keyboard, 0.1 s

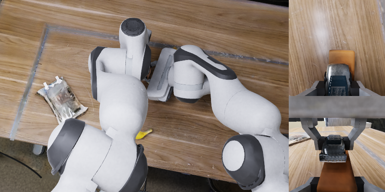R 10 1243 486, -85 42 30, 34 1 94, 39. L -34 1206 497, 0 100 -1, 35 1 94, 27. Camera 1285, 0 95 30, 100 0 0

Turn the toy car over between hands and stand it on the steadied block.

R> x39 L> r1 x26
